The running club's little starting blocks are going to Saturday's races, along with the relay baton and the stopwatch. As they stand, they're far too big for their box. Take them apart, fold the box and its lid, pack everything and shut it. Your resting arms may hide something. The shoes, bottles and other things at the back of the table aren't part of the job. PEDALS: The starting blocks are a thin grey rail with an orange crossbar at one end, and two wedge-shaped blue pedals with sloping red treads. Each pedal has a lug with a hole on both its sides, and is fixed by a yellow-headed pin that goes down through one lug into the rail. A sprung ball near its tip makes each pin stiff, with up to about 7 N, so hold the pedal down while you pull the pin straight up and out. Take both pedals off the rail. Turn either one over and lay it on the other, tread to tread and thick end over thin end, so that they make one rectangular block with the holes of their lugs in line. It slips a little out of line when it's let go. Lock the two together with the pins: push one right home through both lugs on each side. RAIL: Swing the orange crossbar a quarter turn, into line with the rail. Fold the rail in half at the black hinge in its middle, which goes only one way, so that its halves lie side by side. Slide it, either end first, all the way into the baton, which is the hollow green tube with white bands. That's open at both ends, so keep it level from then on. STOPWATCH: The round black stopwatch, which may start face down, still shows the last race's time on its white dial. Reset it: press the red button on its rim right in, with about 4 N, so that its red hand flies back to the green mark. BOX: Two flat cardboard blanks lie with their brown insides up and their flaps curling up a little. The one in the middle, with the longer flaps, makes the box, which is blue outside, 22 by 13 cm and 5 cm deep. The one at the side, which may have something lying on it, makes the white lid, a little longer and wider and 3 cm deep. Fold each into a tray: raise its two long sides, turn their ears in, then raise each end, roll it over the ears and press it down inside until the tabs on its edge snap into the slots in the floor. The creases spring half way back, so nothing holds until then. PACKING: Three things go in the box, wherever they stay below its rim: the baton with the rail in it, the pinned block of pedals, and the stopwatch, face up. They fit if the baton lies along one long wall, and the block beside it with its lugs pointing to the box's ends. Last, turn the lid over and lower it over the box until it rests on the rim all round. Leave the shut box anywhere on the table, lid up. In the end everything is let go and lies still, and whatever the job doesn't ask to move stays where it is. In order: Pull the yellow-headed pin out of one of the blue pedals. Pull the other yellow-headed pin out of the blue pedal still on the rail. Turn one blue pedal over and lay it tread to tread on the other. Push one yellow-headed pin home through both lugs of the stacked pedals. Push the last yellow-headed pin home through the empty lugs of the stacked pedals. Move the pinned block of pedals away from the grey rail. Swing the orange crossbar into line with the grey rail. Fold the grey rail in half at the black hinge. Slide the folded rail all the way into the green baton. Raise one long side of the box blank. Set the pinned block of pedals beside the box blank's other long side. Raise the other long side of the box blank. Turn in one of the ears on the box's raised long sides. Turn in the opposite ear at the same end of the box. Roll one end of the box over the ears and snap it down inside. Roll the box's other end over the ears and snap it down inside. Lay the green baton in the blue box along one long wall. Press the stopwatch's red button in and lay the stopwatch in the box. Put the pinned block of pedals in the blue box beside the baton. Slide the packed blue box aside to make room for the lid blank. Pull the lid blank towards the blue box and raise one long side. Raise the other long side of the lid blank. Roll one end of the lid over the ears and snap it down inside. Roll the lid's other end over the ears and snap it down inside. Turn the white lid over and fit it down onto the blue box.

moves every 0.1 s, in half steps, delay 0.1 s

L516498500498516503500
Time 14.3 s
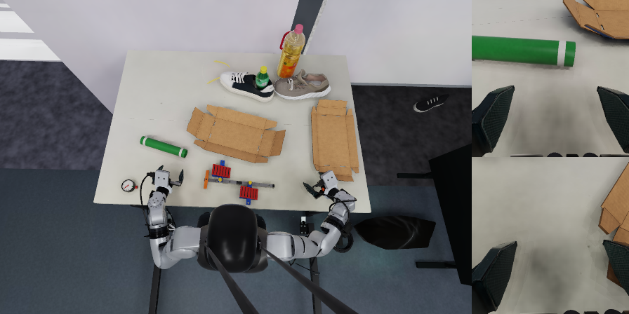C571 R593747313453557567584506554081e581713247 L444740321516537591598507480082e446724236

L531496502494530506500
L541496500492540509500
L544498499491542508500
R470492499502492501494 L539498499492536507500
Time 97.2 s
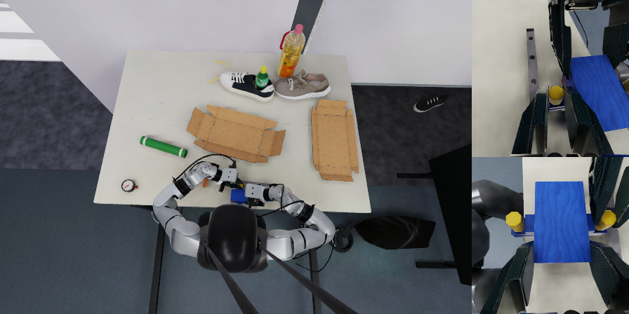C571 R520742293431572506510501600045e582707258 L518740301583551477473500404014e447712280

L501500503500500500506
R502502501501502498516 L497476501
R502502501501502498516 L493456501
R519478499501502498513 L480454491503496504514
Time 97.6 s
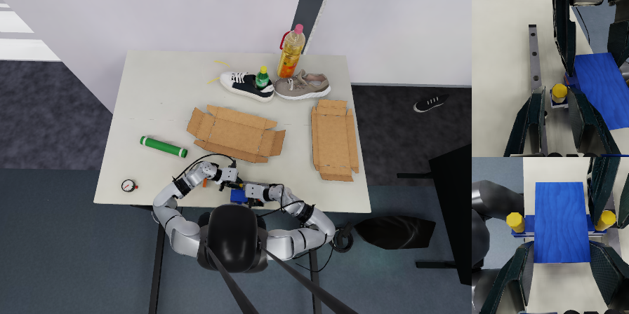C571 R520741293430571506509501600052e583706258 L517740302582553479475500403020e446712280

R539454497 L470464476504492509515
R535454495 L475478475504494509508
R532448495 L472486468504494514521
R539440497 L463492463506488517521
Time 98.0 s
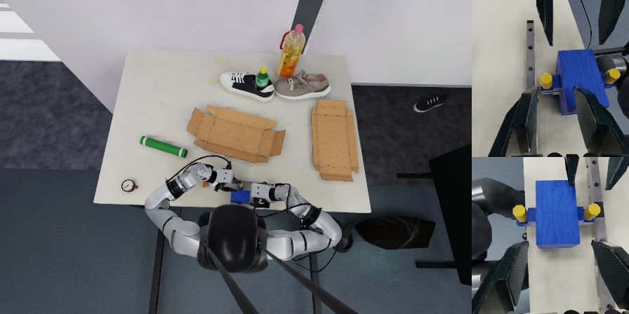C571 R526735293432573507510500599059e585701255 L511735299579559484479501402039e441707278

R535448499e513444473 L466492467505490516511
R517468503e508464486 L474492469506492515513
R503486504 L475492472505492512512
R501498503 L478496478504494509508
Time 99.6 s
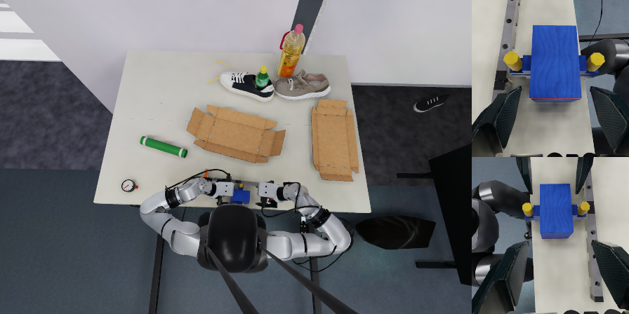C571 R530728292431572507510500600059e587693251 L509742291571570493488503401068e438707274

Re502486501 L512512500
L509510500
L506506501
hold
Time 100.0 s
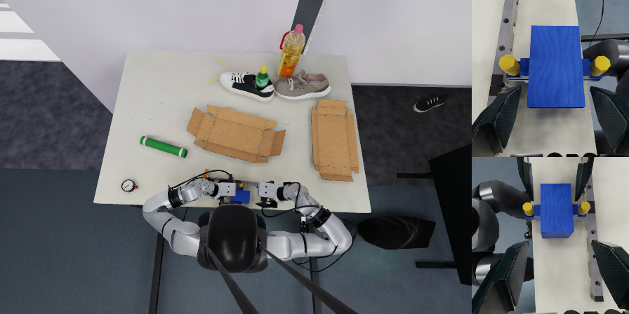C571 R531728292431572506509500600059e587692251 L511744291571570493488503401068e440709275

hold
hold
L502498501500502500460
L500498500500502500460
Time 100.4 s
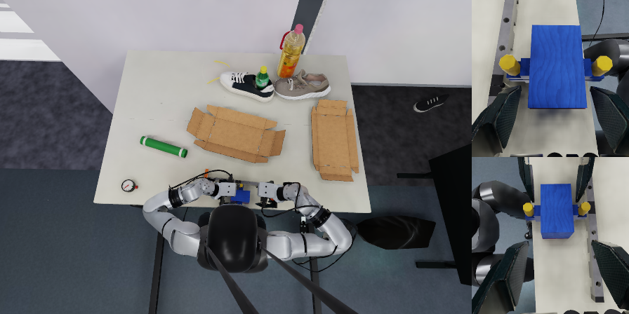C571 R530728292431572506510500600059e587692251 L511744292571570493488503401061e440709275

L501500498500500500460
L501500498500500500460
L501500498500500500460
L501500498500500500460
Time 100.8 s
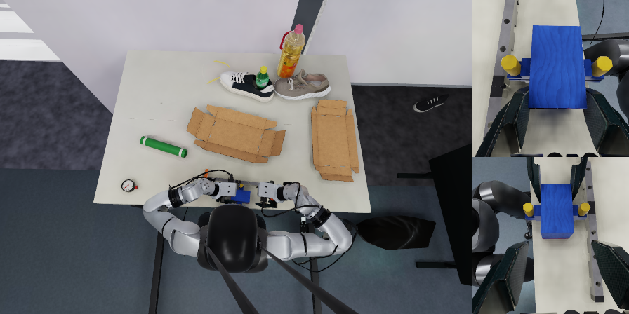C571 R530728292431572506510500600059e587691251 L511744292571570493487503401046e440709275

hold
hold
hold
hold
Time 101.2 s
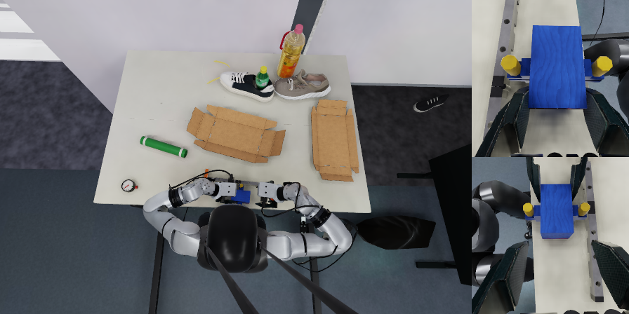C571 R530728292431572506510500600059e587691251 L511744292571571494488503401046e440709275

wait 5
L498470499
L498440499
L500420500
L472438500499488497490
L441462503498474499490
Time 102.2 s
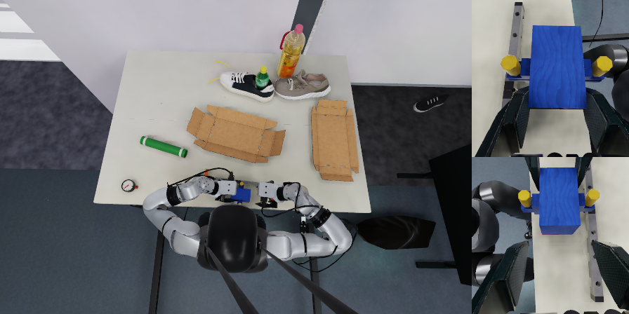C571 R530728292431572506510500600059e587691251 L510735292570571494488504401046e439706276

L420478508501464498490
L426478509505466496490
L450478511506476494490
R513516521500500504491 L459476516508478493490
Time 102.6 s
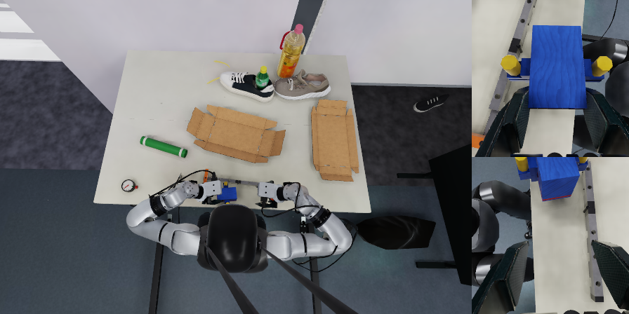C571 R530728292431572506510500600059e587692251 L496734291568573506509500400046e431700264

R527534542500502509491 L454480516508476493490
R536544555501502510494 L443484516509474496490e482448430
R539548554501502510489 L444478521512474495490e489464434
R540550552501500510489 L443474528514474496490
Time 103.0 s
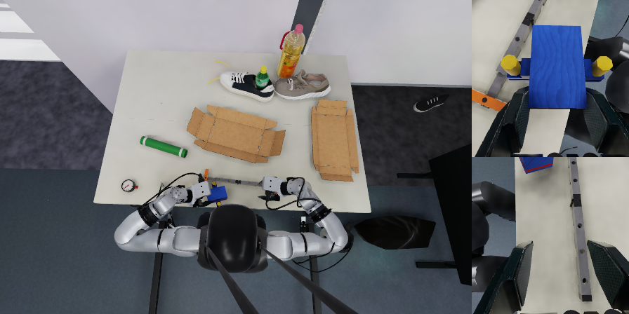C571 R534733299426567508512501599049e586697252 L486735291567573516525498403046e427694251

R538548551500500509494 L443474528514474496490
R528532532 L429478529512470502490
R514514512 L418486523510466503490
R503504499 L433490517507472504490
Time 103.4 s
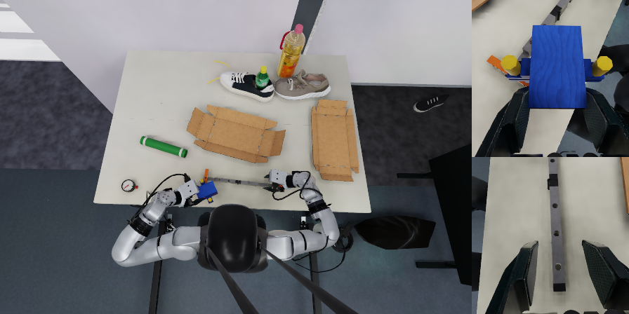C571 R540740307424564509513502599041e584704256 L475732293564570530542500409046e427694240

L429490515505472503490
R496498500 L424492512505470503490
R496496500 L431494512503472502490
R497496501 L432492510503474502490
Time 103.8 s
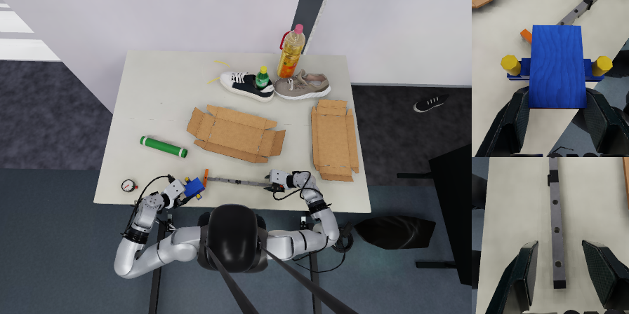C571 R541741307424564508513502599041e584704256 L463732295557570543559501419046e429696232

L425492511503472504490
L431494509503474504490
L429494508503472504490
L423494507502468501490
